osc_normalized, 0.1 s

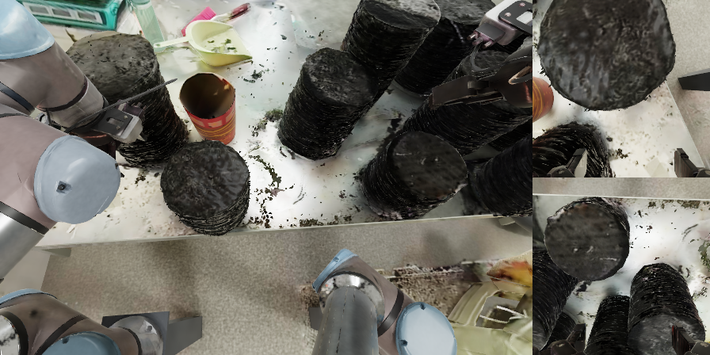R 373 -366 418, 48 -3 -87, -2 100 -4, 87. L 386 252 259, 8 -2 -100, -91 42 -8, 87. Camera 82 2 749, 43 -7 -90, -8 -100 4

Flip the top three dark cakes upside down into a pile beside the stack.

[0.000, 0.000, 0.000, 0.000, 0.000, 0.000, -1.00, -0.008, -0.017, -0.025, 0.004, 0.020, 0.049, -0.99]
